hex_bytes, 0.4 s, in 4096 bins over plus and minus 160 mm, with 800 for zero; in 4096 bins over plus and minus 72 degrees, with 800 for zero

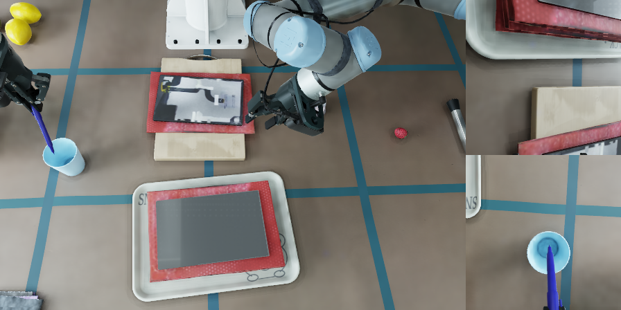R -380 588 371, 0 100 0, -100 0 -9, 12. L 96 708 415, -53 85 -2, -85 -53 -3, 61. Camera 799, 4 91 41, 100 -5 0

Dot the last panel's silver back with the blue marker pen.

8068007D2800800800FF98027F980280080080050A
